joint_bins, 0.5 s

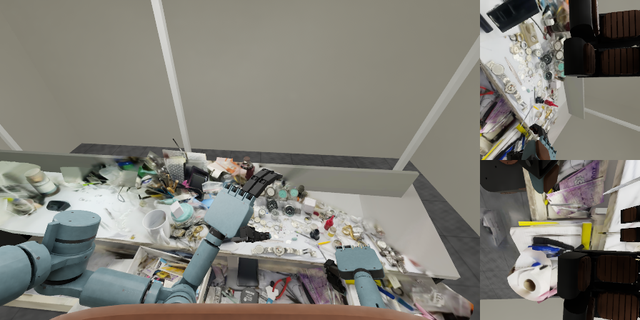R joints 100 -73 17 94 -49 -87 -109, 312 -341 50, -43 -19 -88, -73 65 21, 102, tips -76 -56 119, -105 -172 114, -81 -184 110, -14 -81 61, 5 -92 52. L joints -138 -101 17 74 76 -75 50, 396 -64 284, 25 -56 -79, 90 -18 41, 146, tips -81 47 121, -117 209 88, -92 222 83, -12 83 62, 8 92 53. Torso joints 299. Base. Camera 57 0 750, 78 1 -63, 1 -100 -1

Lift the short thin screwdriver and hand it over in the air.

128 144 128 133 127 156 145 179 128 128 128 128 128 128 128 128 128 128 128 128 128 128 128 128 128 128 128 128 128 128 254 128 128 128 128 128 128 128 128 128 128 128 128 128 128 128 128 128 128 128
